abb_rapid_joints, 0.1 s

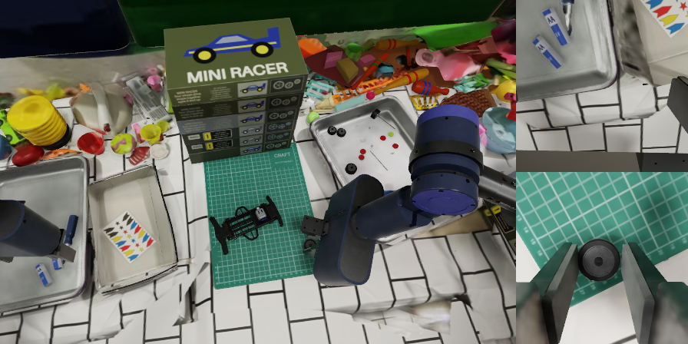R joints 158 -83 -151 -72 60 90 1, 437 28 46, 9 24 -97, 94 -34 0, 25. L joints 58 81 -92 -109 -13 141 -18, 408 481 116, -1 0 -100, -1 -100 0, 90. Camera 293 147 623, 46 -3 -89, -2 -100 2
T_ROB_R: MoveAbsJ [158.4,-83.2,-151.2,-72.0,60.5,89.5,1.2], vmax, fine, tool0;
T_ROB_R: g_MoveTo 25.0;
T_ROB_L: MoveAbsJ [58.2,81.4,-92.1,-108.8,-12.8,140.9,-18.2], vmax, fine, tool0;
T_ROB_L: g_MoveTo 89.6;

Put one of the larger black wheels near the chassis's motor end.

T_ROB_R: MoveAbsJ [155.1,-84.8,-146.7,-70.0,55.6,90.8,-2.2], vmax, fine, tool0;
T_ROB_R: g_MoveTo 14.2;
T_ROB_L: MoveAbsJ [58.2,81.2,-92.3,-108.9,-12.9,141.0,-18.0], vmax, fine, tool0;
